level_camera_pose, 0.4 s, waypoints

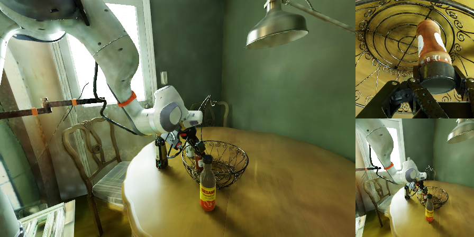R 85 340 615, 41 88 22, -45 -1 89, 48. Camera 469, -1 27 96, 100 5 0
R521585404541588522455499589048

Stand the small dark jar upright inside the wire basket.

R522586404542588521455500589009
